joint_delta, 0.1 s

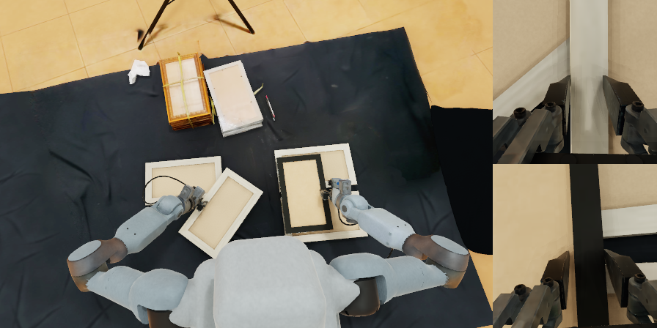R joints -57 27 -26 90 83 -14 16, 362 -357 61, 43 12 -89, -1 -99 -13, 33. L joints 35 -36 47 -84 -55 26 5, 374 208 47, 24 -34 -91, -65 -75 11, 28. Camera 71 17 1495, 31 -2 -95, -10 -99 -2

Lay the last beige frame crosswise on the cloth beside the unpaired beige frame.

R500500500500500500500467 L435522554562630433678472
